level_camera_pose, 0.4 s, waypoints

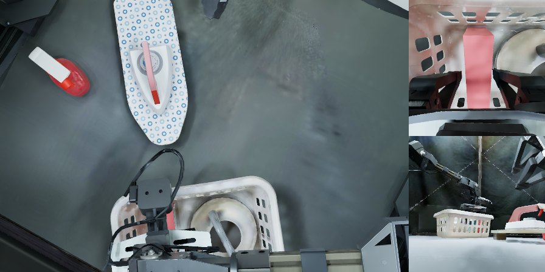R 17 609 242, -5 34 -94, 26 91 32, 48. L -61 695 -140, 1 100 -1, 99 -1 14, 47. Camera 759, 0 100 7, 100 0 0
R504652311495534406526591532048 L485674215501600499599499514047

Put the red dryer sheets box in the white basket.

L488642215501600499599500514048
